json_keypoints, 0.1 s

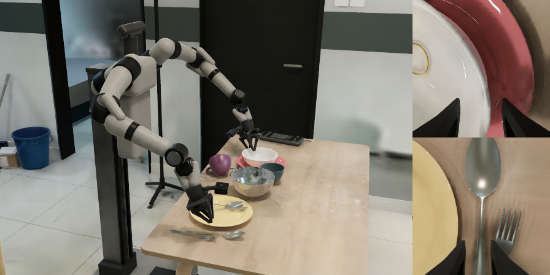R 469 -387 66, 41 16 -90, 17 -98 -10, 21. L 429 292 56, 30 -25 -92, -71 59 -39, 35. Camera 921 -1650 840, -32 88 -34, 94 35 0
{"right": {"points": [419.4, -406.5, 173.6, 465.0, -367.2, 67.8, 472.1, -407.0, 63.8]}, "left": {"points": [393.9, 321.5, 166.5, 410.0, 308.0, 45.2, 448.9, 275.6, 66.4]}}

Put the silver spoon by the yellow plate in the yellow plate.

{"right": {"points": [416.9, -404.5, 168.3, 462.6, -367.7, 61.7, 469.3, -406.8, 58.5]}, "left": {"points": [393.8, 321.6, 166.5, 409.7, 308.3, 45.1, 449.1, 275.5, 66.6]}}
